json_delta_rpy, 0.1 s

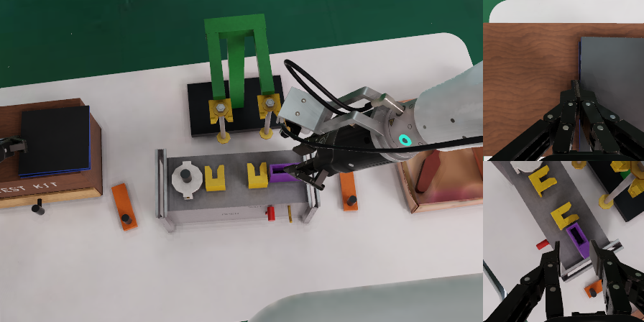R 505 -81 269, 21 37 -91, 87 -49 0, 33. L 622 426 164, 52 3 -85, 5 -100 0, 0. Camera 253 27 980, 34 -3 -94, -8 -100 0

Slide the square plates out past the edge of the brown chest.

{"right": {"grip": 0.33}, "left": {"position": {"x": 0.3, "y": -1.4, "z": 0.0}}}
